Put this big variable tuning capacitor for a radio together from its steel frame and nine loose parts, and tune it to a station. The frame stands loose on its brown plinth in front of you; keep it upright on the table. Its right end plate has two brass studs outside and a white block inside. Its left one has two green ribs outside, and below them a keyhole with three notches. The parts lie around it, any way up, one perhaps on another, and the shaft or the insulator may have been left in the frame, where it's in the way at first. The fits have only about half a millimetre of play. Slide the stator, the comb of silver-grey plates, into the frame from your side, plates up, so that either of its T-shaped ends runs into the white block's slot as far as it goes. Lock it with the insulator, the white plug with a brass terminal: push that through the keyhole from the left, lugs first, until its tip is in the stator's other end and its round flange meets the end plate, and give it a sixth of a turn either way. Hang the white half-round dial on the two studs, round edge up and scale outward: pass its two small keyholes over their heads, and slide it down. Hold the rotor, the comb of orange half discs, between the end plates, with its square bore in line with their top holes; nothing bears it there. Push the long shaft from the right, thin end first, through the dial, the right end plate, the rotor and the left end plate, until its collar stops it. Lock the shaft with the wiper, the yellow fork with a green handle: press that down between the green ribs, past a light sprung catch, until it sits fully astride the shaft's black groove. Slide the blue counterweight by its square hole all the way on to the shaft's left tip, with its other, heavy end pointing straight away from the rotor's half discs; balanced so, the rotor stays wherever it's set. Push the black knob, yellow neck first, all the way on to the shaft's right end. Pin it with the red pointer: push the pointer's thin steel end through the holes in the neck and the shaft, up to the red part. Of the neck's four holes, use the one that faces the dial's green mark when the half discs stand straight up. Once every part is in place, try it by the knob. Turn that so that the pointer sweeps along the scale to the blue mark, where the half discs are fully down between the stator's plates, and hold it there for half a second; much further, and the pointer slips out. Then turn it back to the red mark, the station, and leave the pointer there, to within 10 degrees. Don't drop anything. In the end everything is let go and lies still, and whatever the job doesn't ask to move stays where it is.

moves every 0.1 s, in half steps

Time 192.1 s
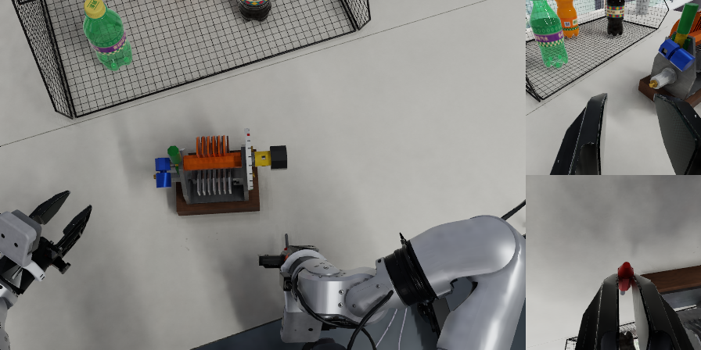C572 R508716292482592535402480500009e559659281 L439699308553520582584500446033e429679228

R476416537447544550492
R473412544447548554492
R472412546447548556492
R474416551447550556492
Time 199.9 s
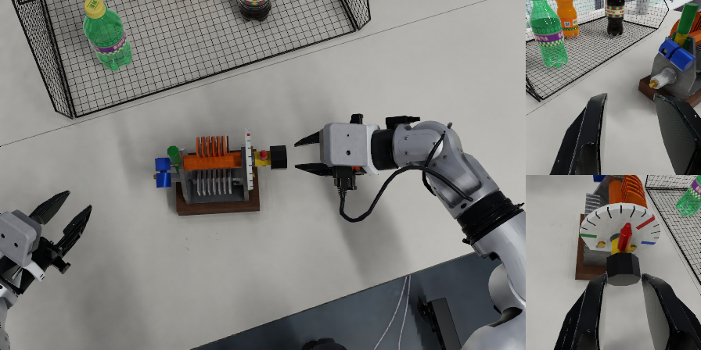C572 R510694321415550512499475597024e571667274 L439699308553520582584500446033e429679228

R498500489581506499513
R495498491585506497510
R495502493585506497514
R495508491586506495509
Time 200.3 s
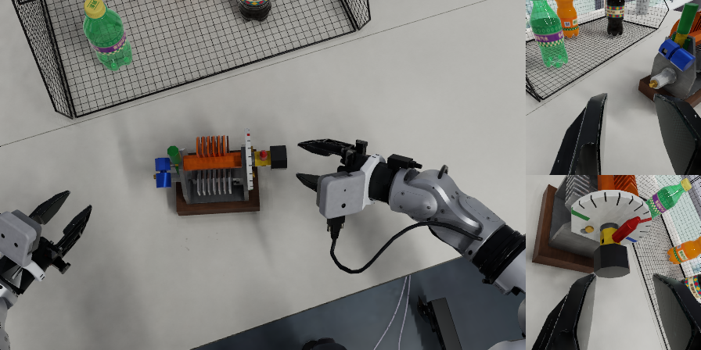C572 R511696320418538543503429570042e578669267 L439699308553520582584500446033e429679228

R497514493586506495513
R497516493586508495509
R496518497584508495508
R494522497582510493500
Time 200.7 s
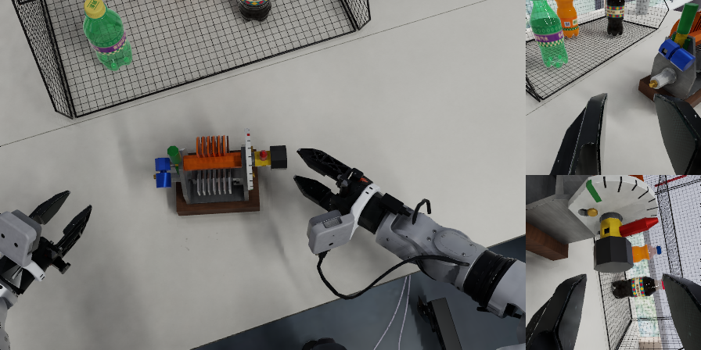C572 R510699320422514560504404528055e578675264 L439699308553520582584500446033e429679228

R492518501578508494500e481564493
R495520503570510493500e475564494
R493512509554508494500
R492502515541506494500
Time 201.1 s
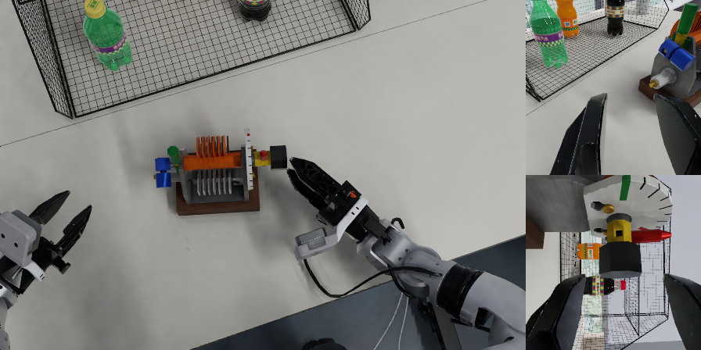C572 R508702321425492566503400491055e574685264 L439699308553520582584500446033e429679228

R495506507521502495500
R500504500511500498500
R501502496
R499502494
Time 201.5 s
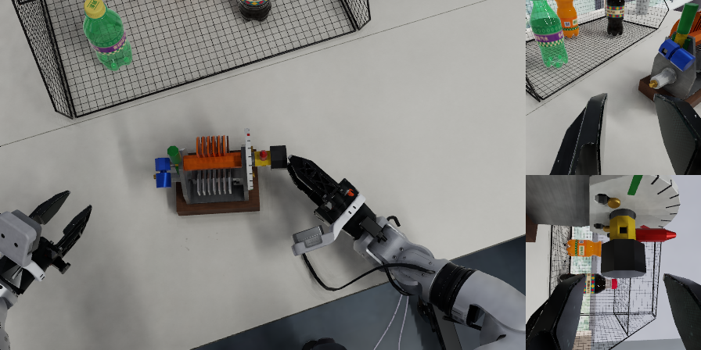C572 R508702323426488566502401484055e572686265 L439699308553520582584500446033e429679228

R497504493
R497502493
R499504496
R499502496
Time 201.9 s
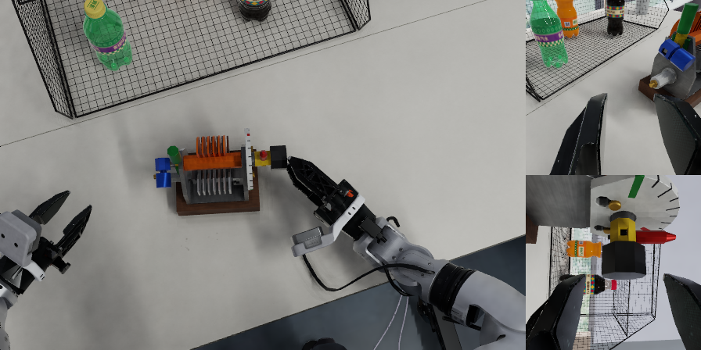C572 R508702322425488565502401484055e572686265 L439699308553520582584500446033e429679228

hold
hold
hold
hold
R493500507
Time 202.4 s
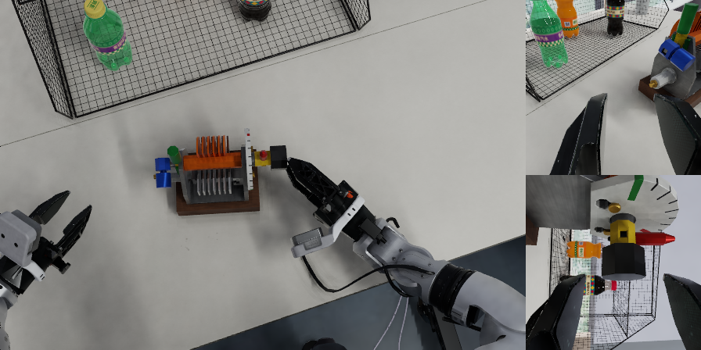C572 R507702322425488565502401484055e572686265 L439699308553520582584500446033e429679228

R488500512
R485500516
R490498515
R490498513
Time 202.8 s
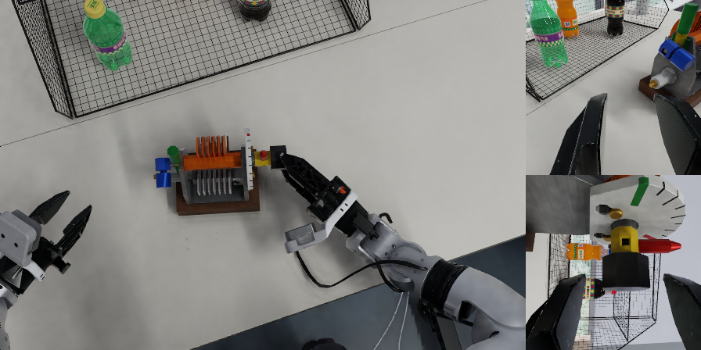C572 R505702324425488565502401484055e570687266 L439699308553520582584500446033e429679228

R490498515
R488498514
R490498513
R494498509500502500460
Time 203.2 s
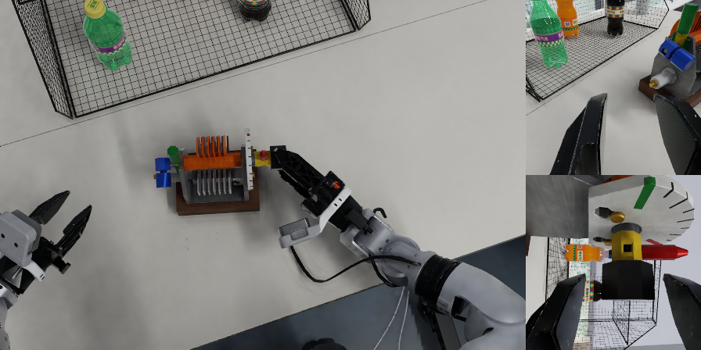C572 R503702325425488565501401483049e569688267 L439699308553520582584500446033e429679228

R499498506500502500460
R499496504500502500460
R499500504498502498469
R499500504498502498469
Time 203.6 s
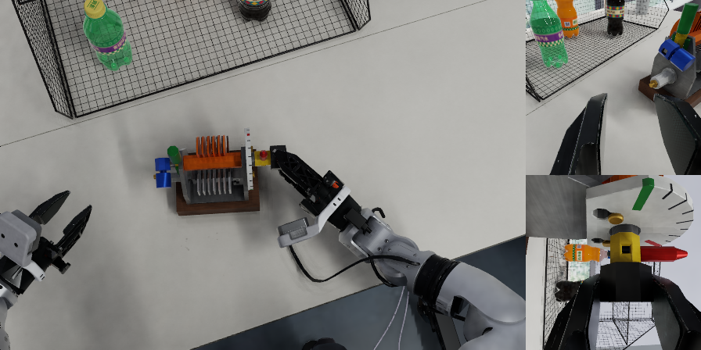C572 R503702325425488565502401483032e568688267 L439699308553520582584500446033e429679228

R499500504498502500469
hold
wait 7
R500500500484500499490
R498500498470498499490
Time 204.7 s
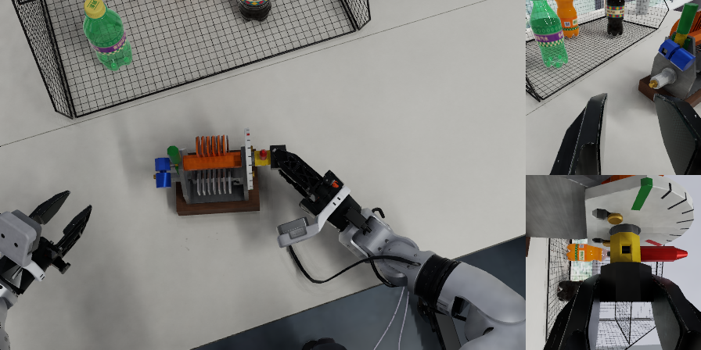C572 R503702325425491566501401488032e569687267 L439699308553520582584500446033e429679228

R498502498454498499490
R498502498448500498490
R498502498443500499490
R500502500443500499490
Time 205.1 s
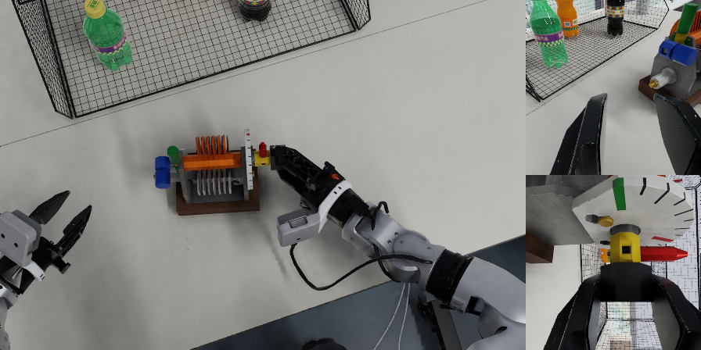C572 R503702325425513565499402518032e572683268 L439699308553520582584500446033e429679228

R500504500443500499490
R500504500443500499490
R500504498441500499490
R500504498441500499490
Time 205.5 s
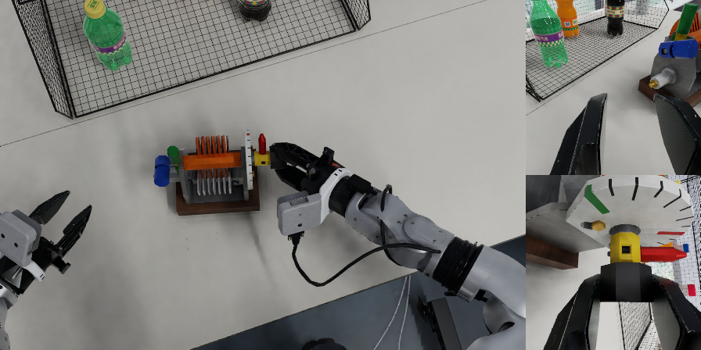C572 R503703325425532558497411545032e572679270 L439699308553520582584500446033e429679228

R500504498441500499490
R500504498443502499490
R500504498443502499490
R502504498441502499490
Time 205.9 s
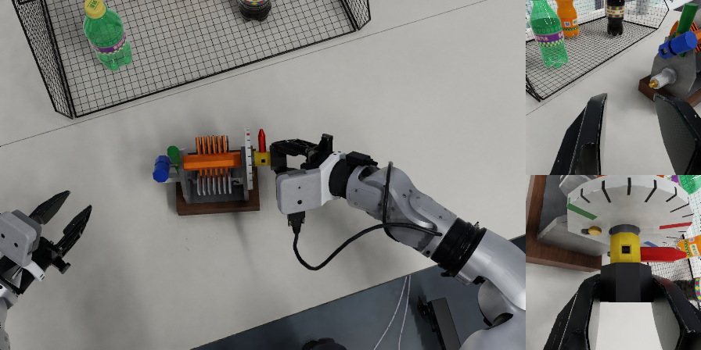C572 R503703324427553542495434575032e570675273 L439699308553520582584500446033e429679228

R502504498441502499490
R502504498441502499490
R502504498441502499490
R502504498441502499490
